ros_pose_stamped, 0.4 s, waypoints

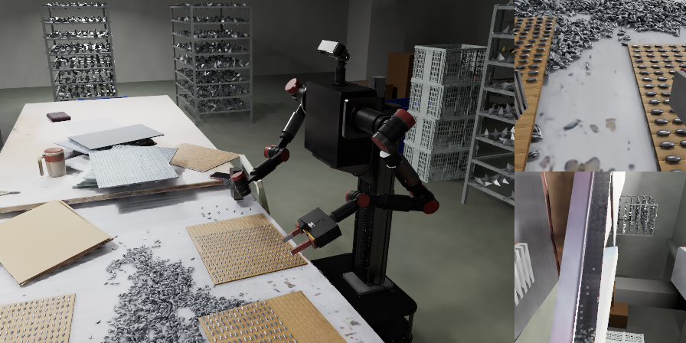R 347 -396 87, -8 -99 -15, -1 -14 99, 68. L 382 401 142, 91 0 -42, 1 -100 3, 70. Camera 938 1617 888, -32 -88 -34, -94 34 0
right_pose: {position: {x: 0.3468, y: -0.3963, z: 0.0873}, orientation: {x: 0.756, y: -0.033, z: -0.028, w: 0.653}}
right_gripper: {position: 0.0683}
left_pose: {position: {x: 0.3821, y: 0.4009, z: 0.1422}, orientation: {x: 0.842, y: 0.010, z: 0.539, w: 0.009}}
left_gripper: {position: 0.0700}

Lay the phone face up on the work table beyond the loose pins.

right_pose: {position: {x: 0.3446, y: -0.4148, z: 0.0872}, orientation: {x: 0.752, y: -0.033, z: -0.024, w: 0.657}}
right_gripper: {position: 0.0681}
left_pose: {position: {x: 0.3811, y: 0.4012, z: 0.1399}, orientation: {x: 0.842, y: 0.010, z: 0.539, w: 0.009}}
